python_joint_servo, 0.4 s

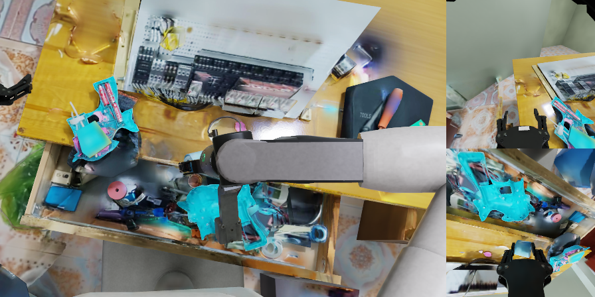R joints 88 39 -112 -121 -28 -10 62, 307 -49 168, 18 16 -97, -17 98 13, 42. L joints 8 20 -20 -117 1 53 -42, 469 317 239, 79 -24 -57, -30 -95 -1, 70. Camera 153 0 966, 23 -12 -97, -3 -99 12
right.servo_j([1.530, 0.681, -1.947, -2.116, -0.497, -0.170, 1.075])
right.gripper.move(0.042)
left.servo_j([0.133, 0.352, -0.345, -2.039, 0.016, 0.922, -0.736])
left.gripper.move(0.070)

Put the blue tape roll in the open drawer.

right.servo_j([1.446, 0.584, -1.880, -2.153, -0.515, -0.201, 1.064])
right.gripper.move(0.036)
